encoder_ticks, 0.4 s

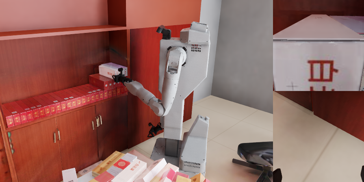R joints -3 -7 -2 7 -4 38 9, 291 -317 -237, 74 1 -67, 1 -100 0, 89. L joints 7 3 -32 -103 7 13 0, 607 -128 472, 83 -55 9, -55 -83 1, 43. Torso joints -385. Base. Camera -184 1995 1138, 24 -91 -34, -97 -26 0
2013,1973,2026,2124,2002,2480,2150,89,2127,2079,1687,875,2125,2192,2049,43,-385,0,0,2048

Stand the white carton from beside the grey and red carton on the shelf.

2013,1973,2026,2124,2002,2480,2150,89,2127,2080,1687,878,2125,2191,2049,36,-385,0,0,2048
